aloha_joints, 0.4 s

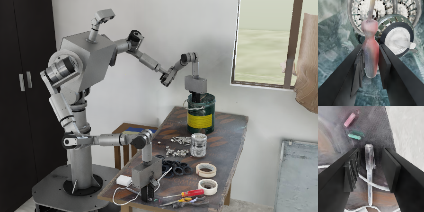R joints 147 -62 -74 -62 22 101 20, 462 -446 19, 1 0 -100, -35 -94 0, 31. L joints 12 67 -66 -83 -43 120 -113, 474 347 192, 3 6 -100, 90 -44 0, 19. Camera 959 -1682 928, -32 88 -34, 94 34 0
[0.214, 1.161, -1.146, -1.442, -0.750, 2.092, -1.969, 0.26, 2.557, -1.081, -1.295, -1.074, 0.379, 1.759, 0.351, 0.43]

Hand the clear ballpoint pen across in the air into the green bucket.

[0.224, 1.162, -1.144, -1.441, -0.744, 2.079, -1.967, 0.47, 2.553, -1.085, -1.297, -1.064, 0.377, 1.742, 0.342, 0.00]
